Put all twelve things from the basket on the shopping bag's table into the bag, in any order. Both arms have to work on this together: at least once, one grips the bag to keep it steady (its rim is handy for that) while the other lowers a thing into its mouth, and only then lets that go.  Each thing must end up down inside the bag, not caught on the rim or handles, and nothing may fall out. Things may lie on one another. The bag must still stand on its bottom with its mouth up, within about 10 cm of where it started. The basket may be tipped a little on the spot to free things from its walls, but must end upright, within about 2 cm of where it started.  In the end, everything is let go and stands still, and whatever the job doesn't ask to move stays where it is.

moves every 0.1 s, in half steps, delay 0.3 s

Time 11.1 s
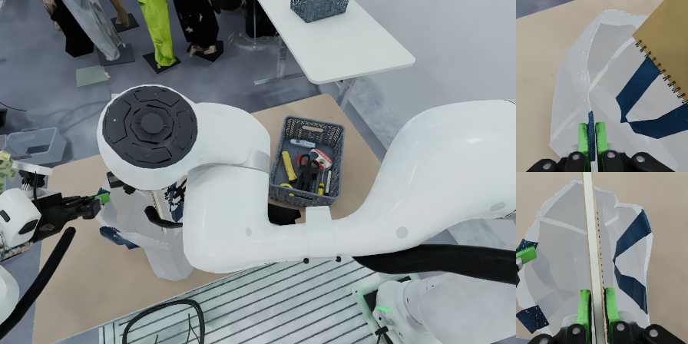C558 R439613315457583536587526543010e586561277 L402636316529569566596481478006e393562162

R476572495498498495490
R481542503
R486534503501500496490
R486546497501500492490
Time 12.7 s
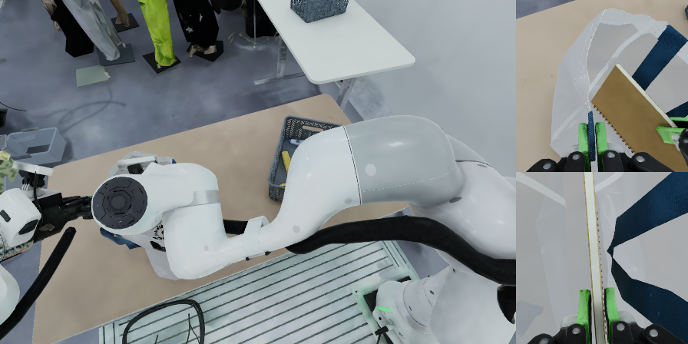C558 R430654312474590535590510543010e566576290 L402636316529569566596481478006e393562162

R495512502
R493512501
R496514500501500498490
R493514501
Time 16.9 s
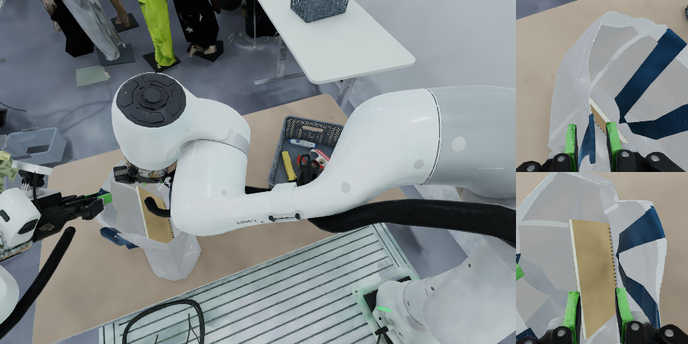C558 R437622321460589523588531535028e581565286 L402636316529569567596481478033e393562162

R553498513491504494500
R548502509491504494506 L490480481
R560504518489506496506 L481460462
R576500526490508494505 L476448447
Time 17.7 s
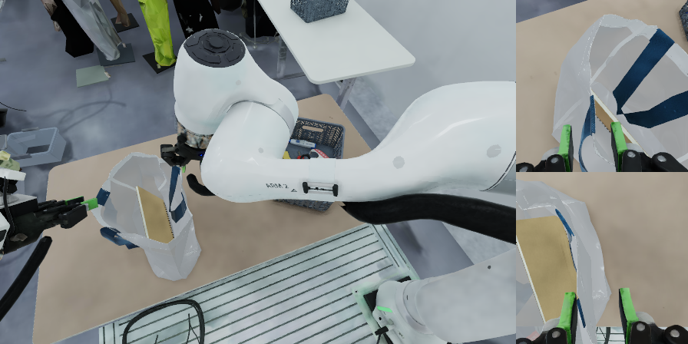C558 R460623329468594514593528523034e592559276 L398627308529568567596481478033e395565151

R551500512493504497500 L483478483495512502500
R548502510491506494500 L487484488495514502500
R558504517490508494500 L486480492494518504500
R574500525488508493500 L478474491492522503500
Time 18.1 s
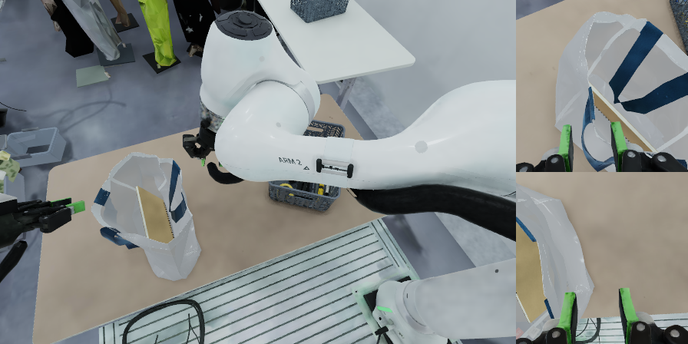C558 R472623334471596508595527516034e594557271 L395622304534571562594482470033e395567149

R549498513493504497500 L483484493492514503500
R544504509493504497505 L486486497492514503500
R556510516489506496505 L485482494494520504500
R574508525487508495505 L478472491492524503500
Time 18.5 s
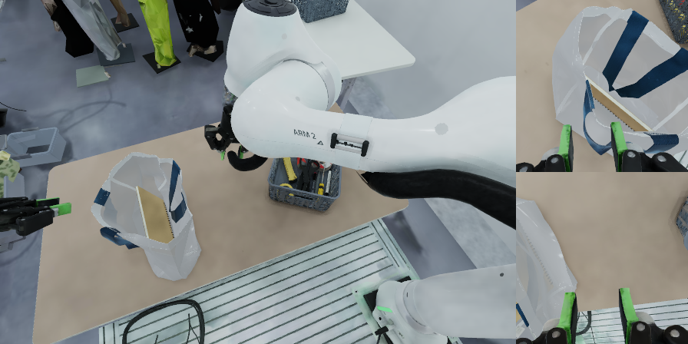C558 R483623338476597503597524510034e596556267 L392617303539574554590482459033e393567150

R548504515493504497500 L483484495495514502500
R544510509493504495500 L486486497494512504500
R556518512490508494500 L485484494493518506500
R570520524485508494500 L478476491490522504500
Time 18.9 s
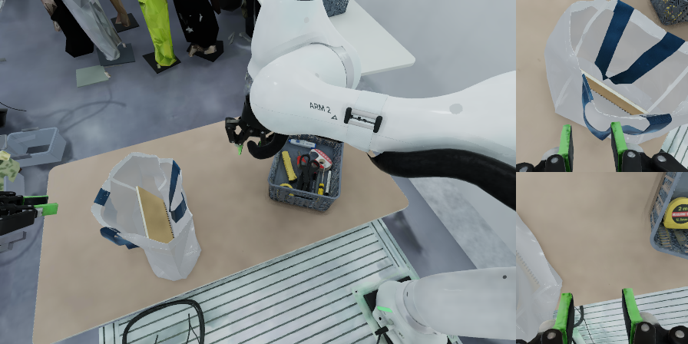C558 R494624342478598497598522504039e598556266 L390613301544577546584483448033e391566155

R548512515491504496500 L483482495492514503500
R541518510491504496500 L490496498497506501500
R550528514489508496500 L496502499
R566534522487508495500 L499504497
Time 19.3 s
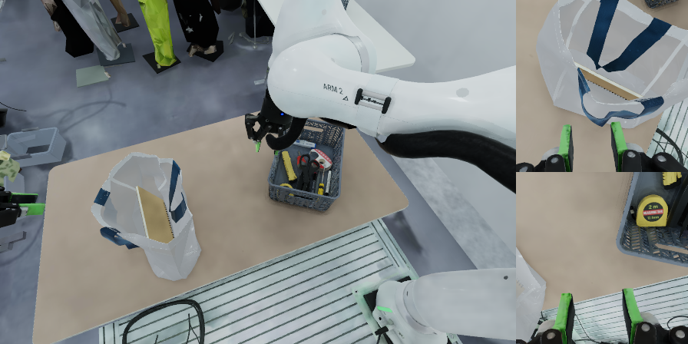C558 R506628346482598490598517497040e599556266 L387609300547580537577483439033e389565159

R540520514493504497500
R534522507493504497500
R545532512491506494500
R561546520488508493500
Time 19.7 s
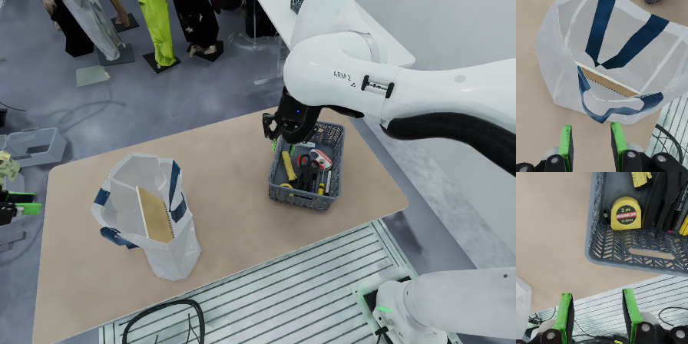C558 R516633350485598484599514491040e600556268 L387609300547580537577483438033e389564160

R537530515493504497500
R532528511493504497500
R543536511491506494500
R553550517490508494500
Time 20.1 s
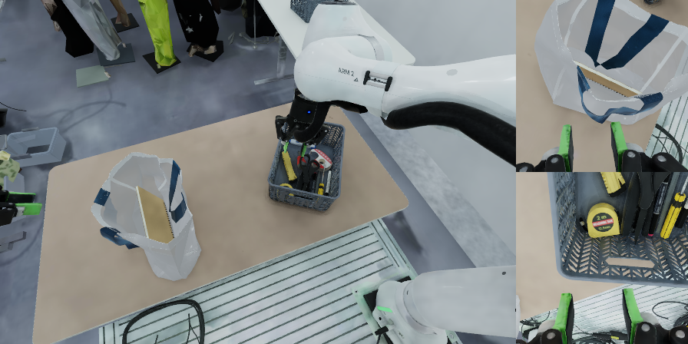C558 R525640353487597478599510486040e601556272 L387609300547580537577483438033e389564160

R535536514493504497500
R526524510494502498500
R526520506494504498500
R529526509494504498500
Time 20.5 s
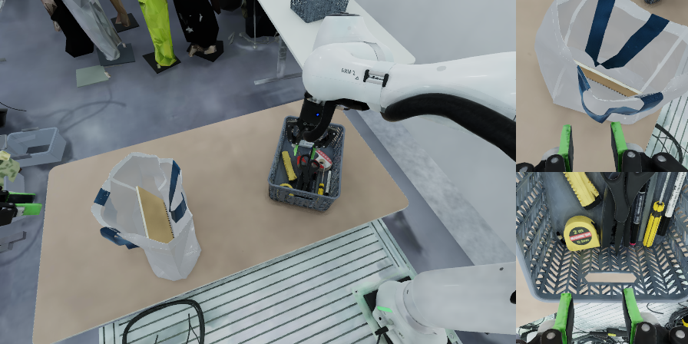C558 R533648356489596472598505481040e601557276 L387610300547580537577483438033e389564160

R521520506496502499500
R514514503497502497500
R514512503
R514512503
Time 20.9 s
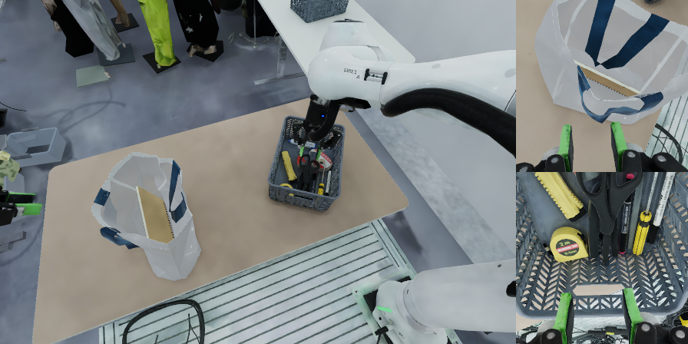C558 R538652357490595469598503479040e602558279 L387610300547580537577483438033e389564160

R514510503498502499500
R512510503
R512512503496502499500
R507508503
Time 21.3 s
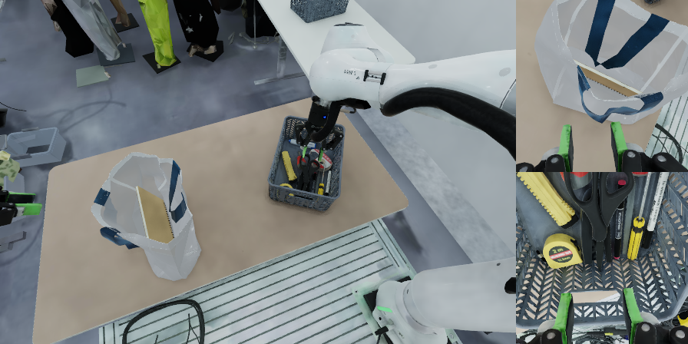C558 R540654358491594468597502477040e602558281 L387610300547580537577483438033e389564160

R504502501
hold
R503498497
hold
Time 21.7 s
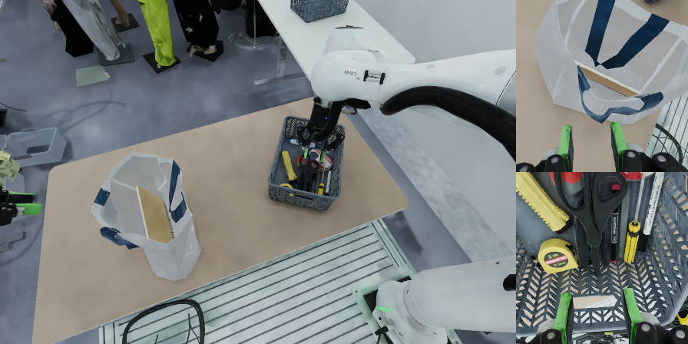C558 R541656359491594467597501477040e603558282 L387610300547580537577483438033e389564160

hold
hold
hold
hold
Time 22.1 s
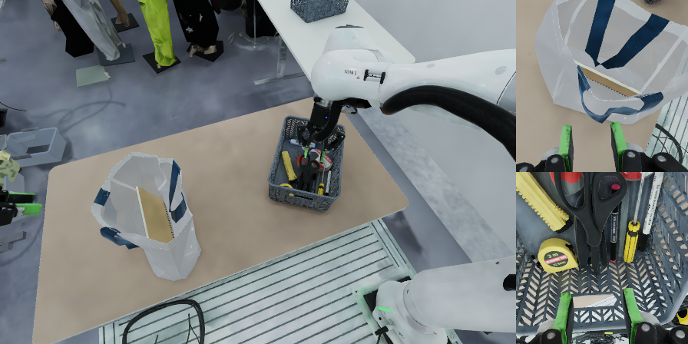C558 R542656358491594467597501477040e603558282 L387610300547580537577483438033e389564160

R498530495
R496560490
R494578489
R493570491
R496556494502502501500
R496548494
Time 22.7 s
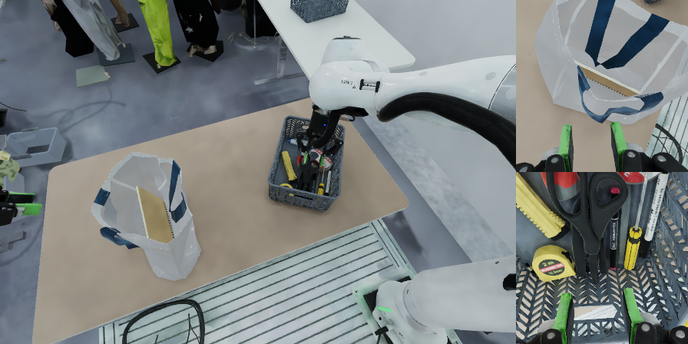C558 R541666356491594466597500476040e603559283 L387610300547580537577483438033e389564160

R497532497
R496524499
R496524499
R496526499
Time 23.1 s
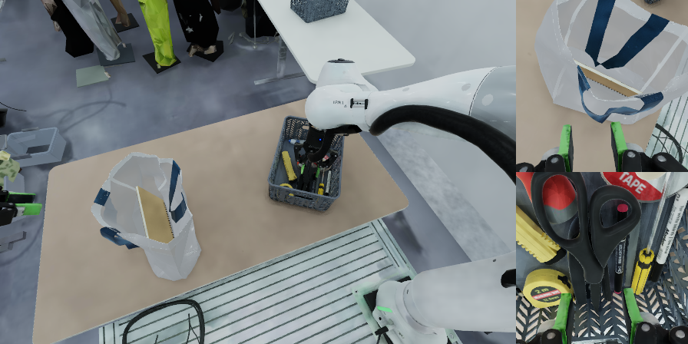C558 R541675355491594467597501476040e602560286 L387610300547580537577483438033e389564160

R496522499
R497516501
R497512501
R497512501
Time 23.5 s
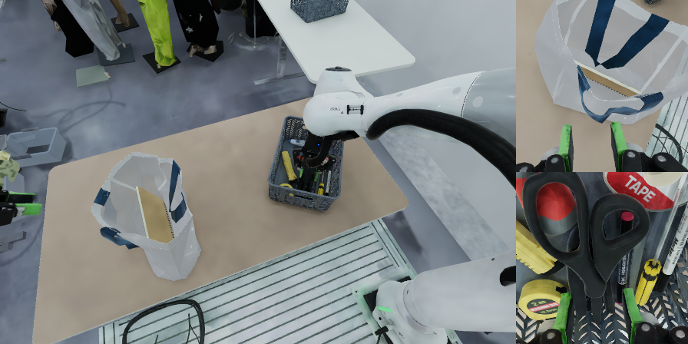C558 R541679354491594467597501476040e602560287 L387610300547580537577483438033e389564160

R498514499
R498518499
R497514501
R499506504
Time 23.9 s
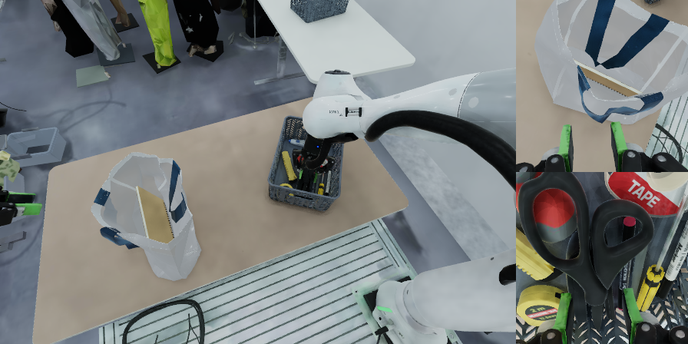C558 R541682353491594467597501476040e602561288 L387610300547580537577483438033e389564160

hold
R497500501500502500460
R497500501500502500460
R497500501500500500462
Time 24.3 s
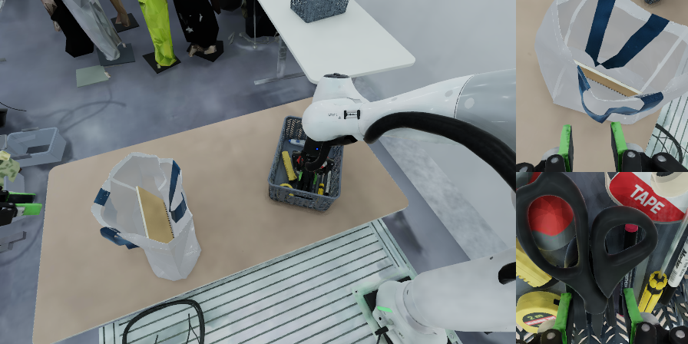C558 R541683353491594467597501476040e602561289 L387610300547580537577483438033e389564160

R500500500500500500471
R500502500500500500476
R500502500500500500476
R500500500500500500476
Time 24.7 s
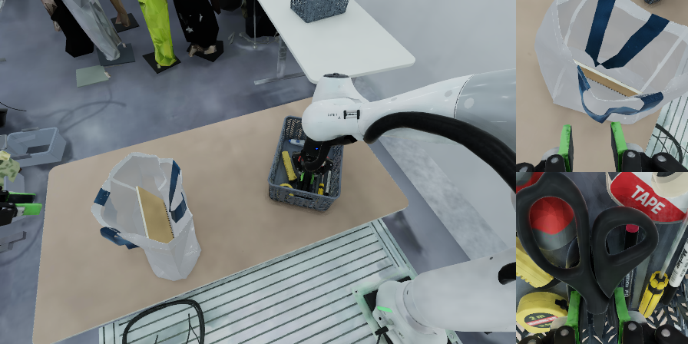C558 R540683354491594467597501475024e602561289 L387610300547580537577483438033e389564160

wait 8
R502468505
R503436510
R505396515
R505384515
R491384507
R477388497500498500490
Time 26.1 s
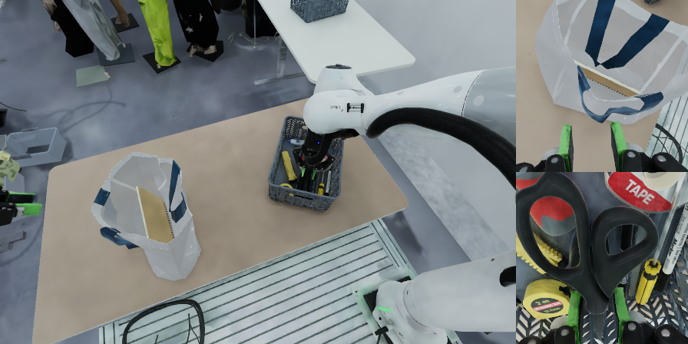C558 R541672356491594468597501475024e602560286 L387610300547580537577483438033e389564160

R454398481511490500490
R440406472519482501490
R429418461520480499490
R428424460518482499490
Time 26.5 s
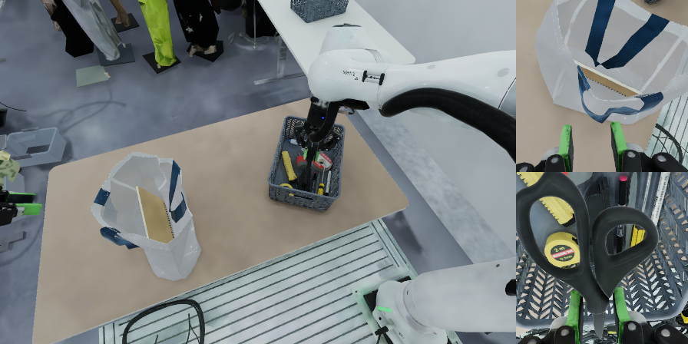C558 R536649357491595470598502478024e602558278 L387610300547580537577483438033e389564160

R424428463517484500490
R425430461517484500490
R437444464515486500490
R447458470513490499490
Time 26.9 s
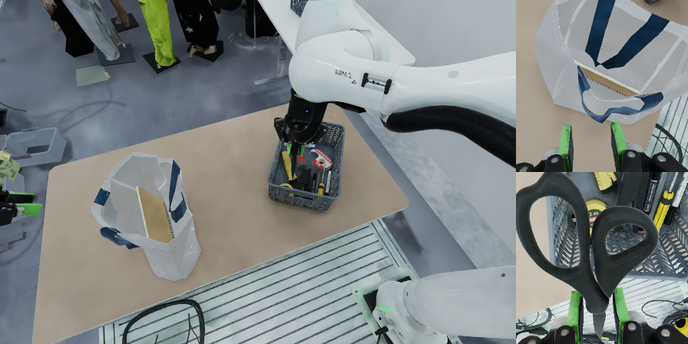C558 R519633348494598483600505494024e600556270 L387610300547580537577483438033e389564160

R451468476512490498490
R465476484509494499490
R460480482506494500490
R454480480509492499490
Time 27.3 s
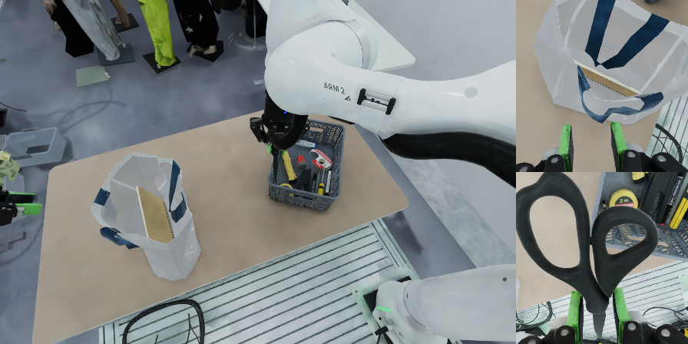C558 R507623342495600493600506504024e598556267 L387610300547580537577483438033e389564160

R437472468511490500490
R460480477509494499490
R461486484506494500490
R448490479507494499490
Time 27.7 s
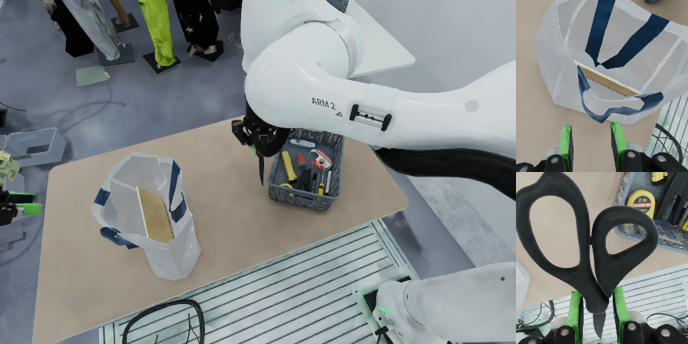C558 R496618336495600499599505510024e596557269 L387610300547580537577483438033e389564160

R432486466509492499490
R459488479506496500490
R464490483506496500490
R449494477509494499490
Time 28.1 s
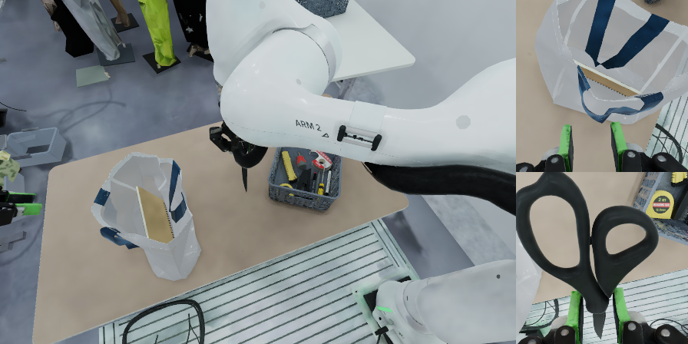C558 R486616331495600504599505516024e594558272 L387610300547580537577483438033e389564160

R431496464509492499490
R456496480506496500490
R462494487506496500490
R450494475506494500490
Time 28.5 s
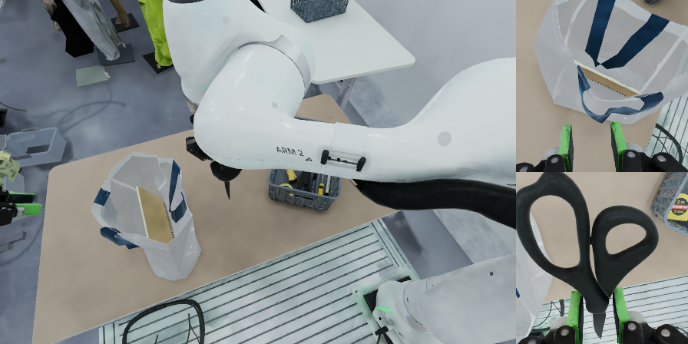C558 R475615325494599509598504521024e590559276 L387610300547580537577483438033e389564160

R431498462509492499490
R456498480507496499490
R459492484506496500490
R451490476506494500490
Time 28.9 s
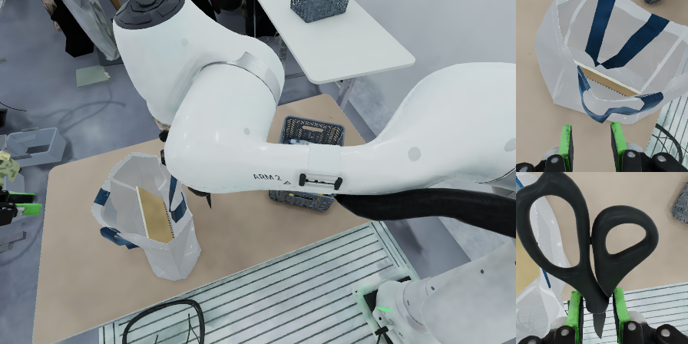C558 R464616320493599513597503526024e583563280 L387610300547580537577483438033e389564160

R436496466509494499490
R458498481507496499490
R460500486506496500490
R454504481506494500490
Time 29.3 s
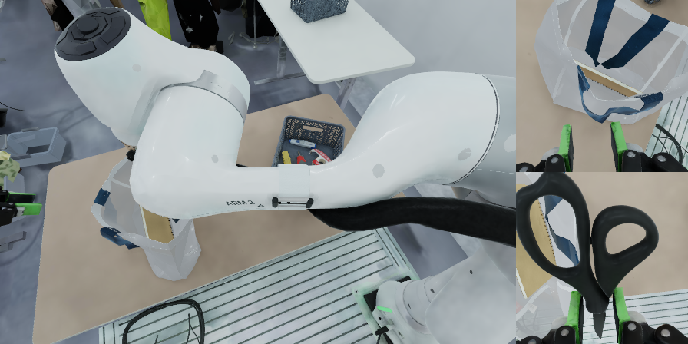C558 R453616315492598518595502530024e575567283 L387610300547580537577483438033e389564160

R435514468507492499490
R457508483504496500490
R480522501496500499490
R492544503491500496490
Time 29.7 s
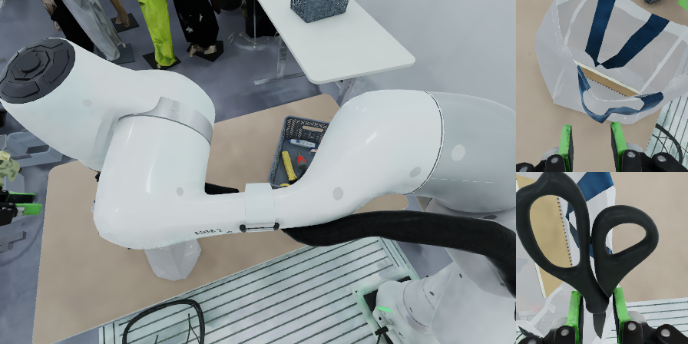C558 R443619309492597522594500535024e567573284 L387610300547580537577483438033e389564160

R483568495486500497490
R482542497492500499490
R491532501494500500490
R493544497493500497490
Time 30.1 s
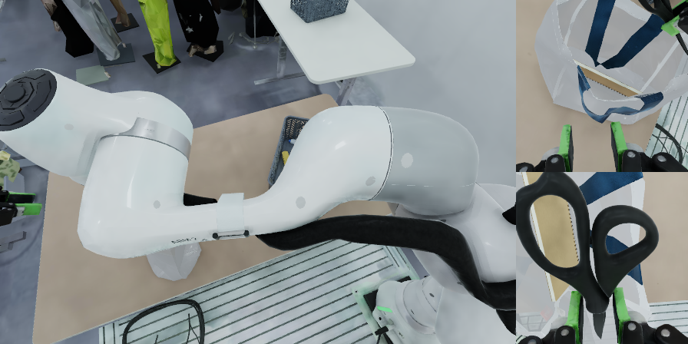C558 R439629309494598517594500535024e560578285 L387610300547580537577483438033e389564160

R490570498489500496490
R488548504492500499490
R491536501492500499490
R493542497490500498490
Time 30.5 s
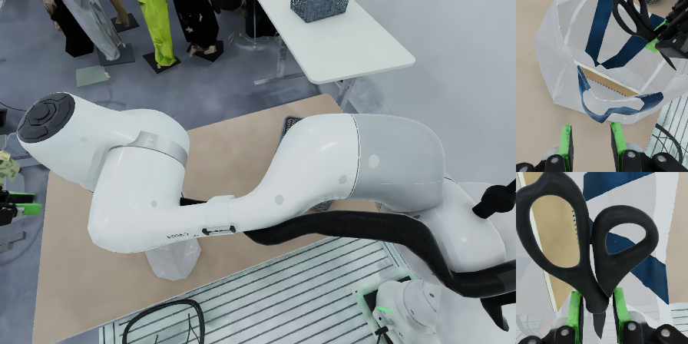C558 R437641308497599511594499535024e557583288 L387610300547580537577483438033e389564160

R489564500488500497490
R488546504492500499490
R493526501494500498490
R494520498494500498490
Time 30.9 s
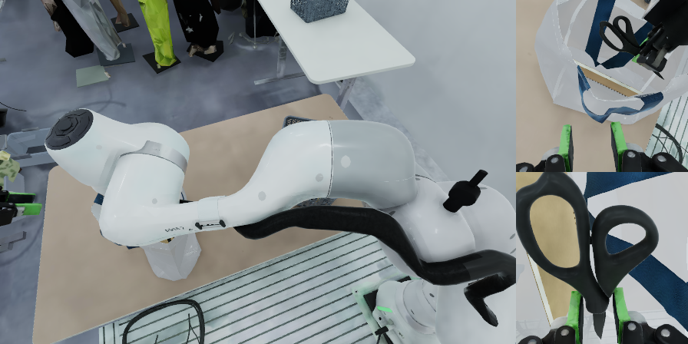C558 R435652308498600504594500535024e554587290 L387610300547580537577483438033e389564160

R494530500494500498490
R495524502496502500490
R496510500496500500490
R496506499
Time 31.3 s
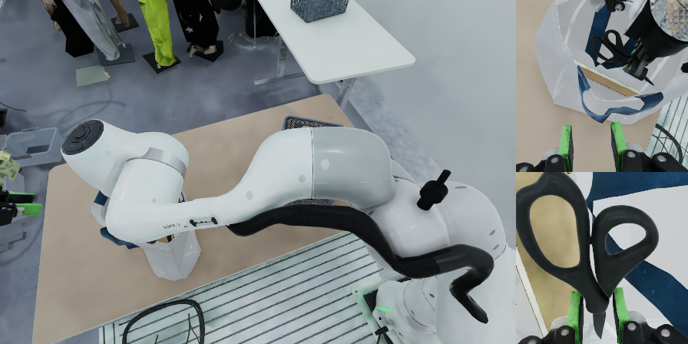C558 R434659308500600500594500535024e551592291 L387610300547580537577483438033e389564160

R497510501
R497508501498502499490
R497506501497502501490
R497508501496500500490
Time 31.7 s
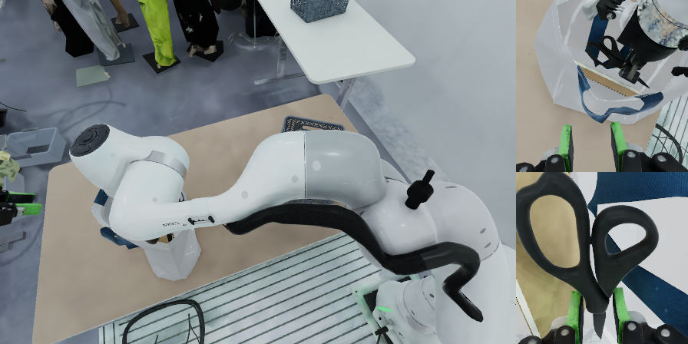C558 R433663308501600498594500535024e550594292 L387610300547580537577483438033e389564160

R497504501
R497498503
R499492502
R500492500
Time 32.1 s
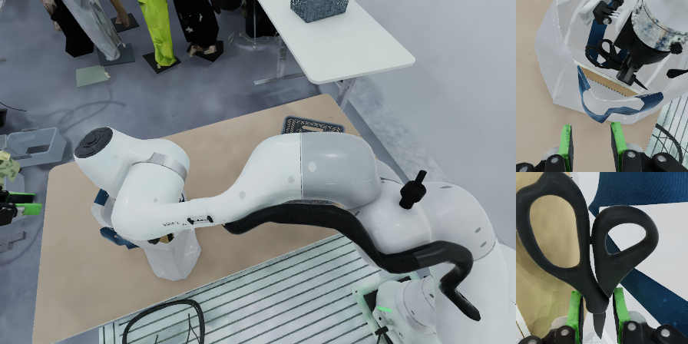C558 R433666308501600496594500535024e549596293 L387610300547580537577483438033e389564160

R502492501
R502492501
R502494501
hold
hold
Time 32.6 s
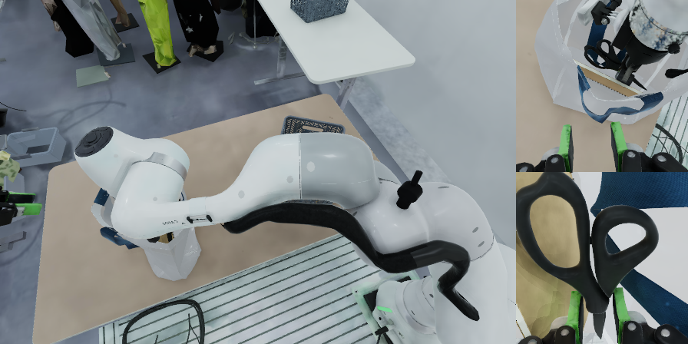C558 R432665308501600496594501535024e549596293 L387610300547580537577483438033e389564160

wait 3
R500500500500500500514
R500500500500500500507
R500500500500500500507
hold
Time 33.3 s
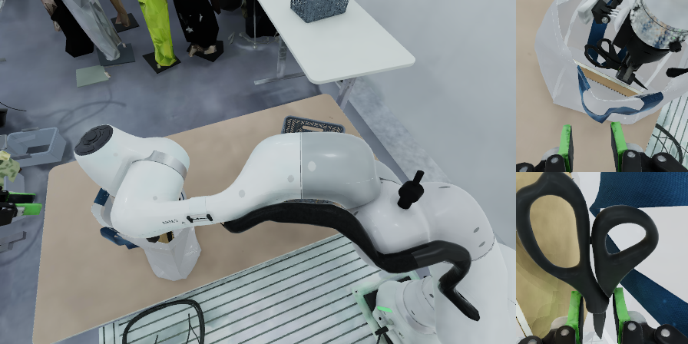C558 R432665308501600496594501535024e549596293 L387610300547580537577483438033e389564160

hold
hold
hold
hold
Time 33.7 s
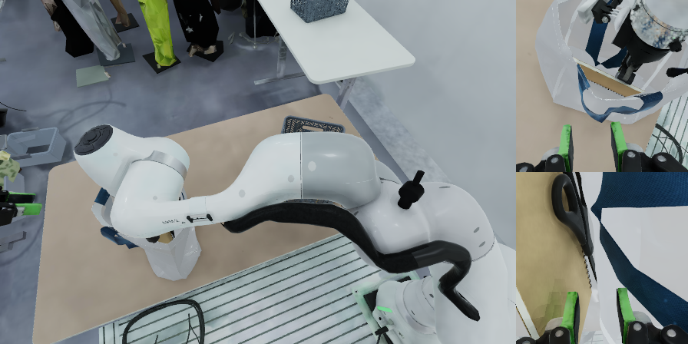C558 R432665308501600496594501535030e549596293 L387610300547580537577483438033e389564160

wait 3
R508452501507500503500
R515406500515500506500
R524374499521500506500
R526386500520502504500
R519400506517502505500
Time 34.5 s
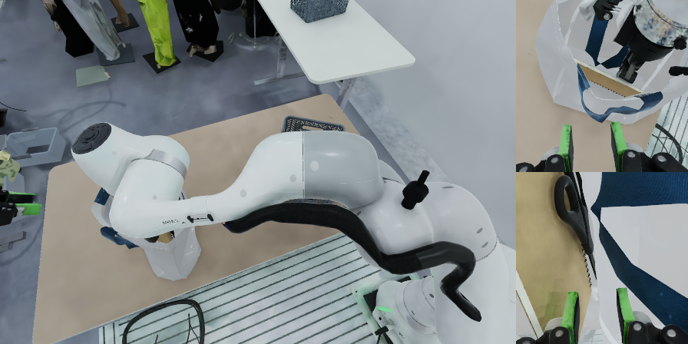C558 R433655309498600501594502535030e552592291 L387610300547580537577483438033e389564160

R519396506517500505500
R538420513511504504500
R553454523504508501500
R560478533497508501500
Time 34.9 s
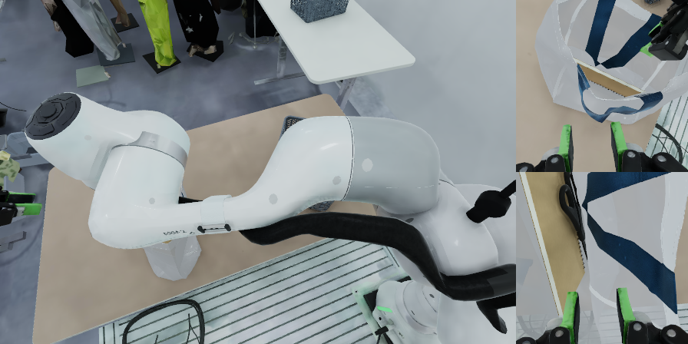C558 R438631309494599514594501535030e559580286 L387610300547580537577483438033e389564160

R532484517
R536492512496506500506
R547504523494508500506
R566502539491510501505
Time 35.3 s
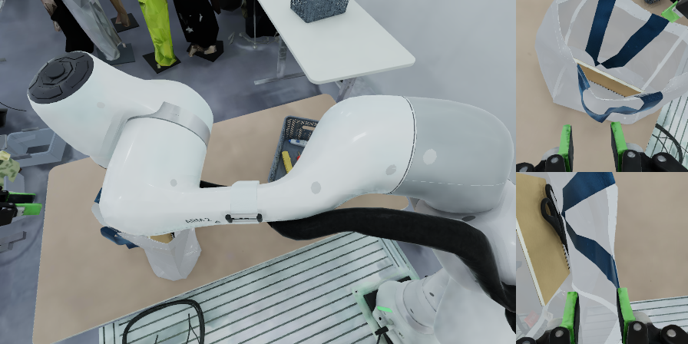C558 R448623314494599515595502531030e569572284 L387610300547580537577483438033e389564160

R543496522495506502500
R540500514496506500500
R549504524493508501500
R566500539491510501500
